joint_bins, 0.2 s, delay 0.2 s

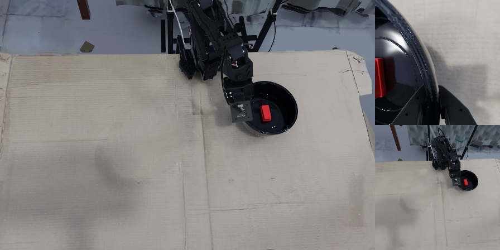R joints -27 -43 58 50 -117, 151 68 67, 39 19 -90, 0 -98 -21, 2. Camera 515 -129 792, -41 10 -91, 6 99 8

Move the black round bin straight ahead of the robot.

158 139 123 123 130 0
